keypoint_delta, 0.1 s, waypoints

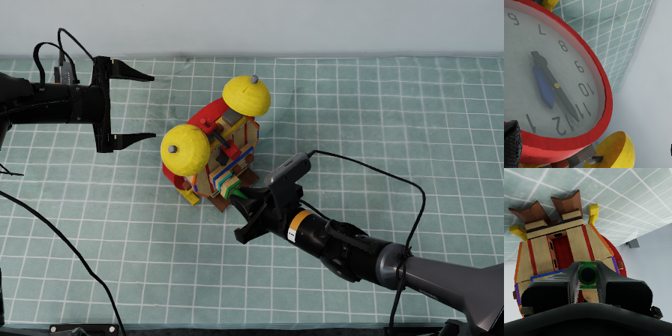R -20 725 261, -69 49 53, -70 -27 -66, 16. L -177 620 380, 74 59 32, 0 -48 88, 84. Camera 852, 0 92 40, 100 0 0

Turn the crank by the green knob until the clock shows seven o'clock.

R499509499496496497504500504 L500501499500496506500502499
